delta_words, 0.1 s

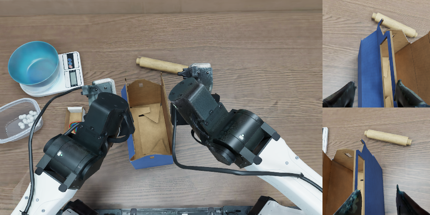R 47 601 259, -24 69 68, 97 21 14, 31. L -113 634 237, 10 72 68, 97 -24 11, 36. Camera 900, -1 93 36, 100 1 0

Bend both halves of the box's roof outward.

R right 3 down 8 near 1 tipnear 1 ccw 2 open 1 L right 9 up 17 away 3 tipaway 2 ccw 3 tipleft 1 open 1
